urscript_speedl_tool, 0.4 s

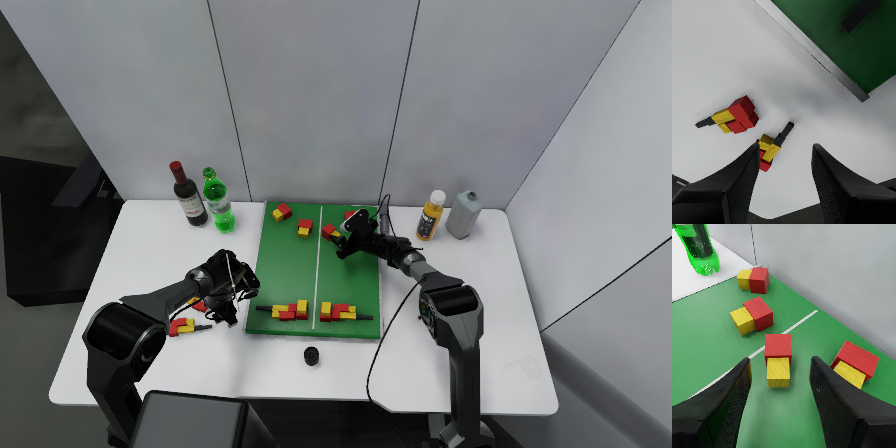R 38 936 618, -62 52 59, 68 -1 73, 48. L -270 945 389, -31 95 -4, 58 15 -80, 45. Camera 1027, 2 82 57, 100 -3 0

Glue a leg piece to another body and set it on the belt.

speedl(in_tool([-0.001, -0.001, 0.001, 0.00, 0.01, -0.01]), a=5) # right
rq_move(132) # right
speedl(in_tool([-0.057, -0.028, 0.056, 0.08, -0.40, 0.85]), a=5) # left
rq_move(140) # left
